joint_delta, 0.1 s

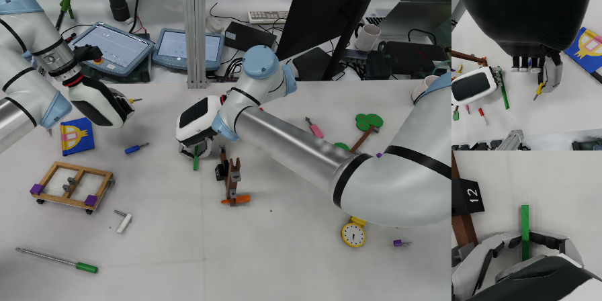R joints 50 -7 11 -159 -140 -125, 653 23 5, -26 0 -97, 6 100 -2, 9, tips 23 114 200, 29 137 201, 11 102 144, -14 105 142, -31 108 141. L joints -60 -141 -59 -97 206 -236, 808 239 93, 72 -37 -59, -69 -26 -67, 14, tips -28 104 208, -30 133 209, -15 98 148, 10 103 143, 26 109 141. Camera 189 -13 804, 52 -6 -85, -5 -100 4

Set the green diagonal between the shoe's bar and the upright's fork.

R503482549471496502491t500500500i500500500 L500500500500500500486t500499500r500500500
